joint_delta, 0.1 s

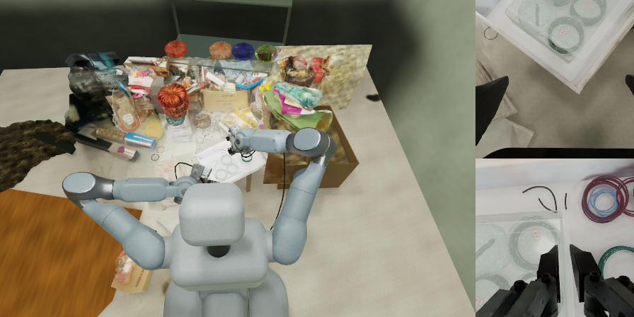R joints 58 68 -111 95 145 -27 20, 566 -65 401, 33 19 -93, 44 -90 -3, 12. L joints -38 -38 75 -139 -138 17 -66, 383 50 463, 51 -25 -82, -43 -90 1, 100. Camera -195 -47 1625, 51 -3 -86, -6 -100 0

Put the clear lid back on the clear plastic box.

R488506500486495503492488 L500500500500500500500501
